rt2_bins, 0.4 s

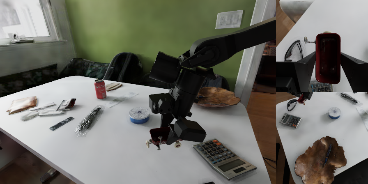R 353 338 106, 17 31 -94, 88 -48 0, 47. Camera 156 582 378, 73 -56 -40, -62 -78 -5

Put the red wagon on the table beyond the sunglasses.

0 132 154 88 128 128 129 132
